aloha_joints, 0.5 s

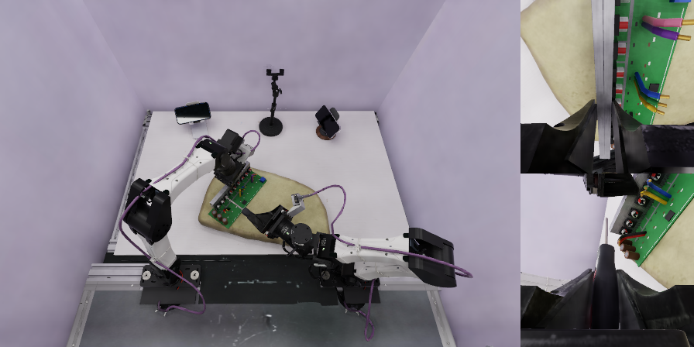R joints 74 64 20 33 29 72, 148 18 176, 71 69 -16, 17 -39 -90, 26. L joints -32 102 82 -53 1 3, 310 113 112, 25 -17 -95, -57 -82 0, 16. Camera -157 3 970, 51 0 -86, 0 -100 0
[-0.554, 1.779, 1.435, -0.924, 0.023, 0.057, 0.19, 1.289, 1.109, 0.344, 0.571, 0.502, 1.256, 0.30]

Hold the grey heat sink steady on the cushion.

[-0.565, 1.819, 1.409, -0.972, 0.036, 0.039, 0.00, 1.211, 1.047, 0.300, 0.523, 0.351, 1.112, 0.00]
